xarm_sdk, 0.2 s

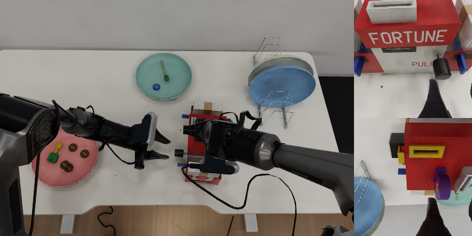R 292 -103 199, 50 -4 -87, 7 100 0, 40. L 275 18 95, -8 -82 -57, -100 10 0, 40. Camera -2 1 854, 44 -2 -90, -1 -100 2
right.set_servo_cartesian([291.7, -103.2, 198.8, -179.9, 30.0, 175.9])
right.set_gripper_position(338)
left.set_servo_cartesian([275.2, 17.5, 94.6, -179.5, -55.1, -96.0])
left.set_gripper_position(339)

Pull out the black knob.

right.set_servo_cartesian([291.6, -102.9, 198.8, -179.9, 30.0, 175.9])
right.set_gripper_position(342)
left.set_servo_cartesian([275.3, -4.6, 80.1, -179.6, -55.1, -96.3])
left.set_gripper_position(338)
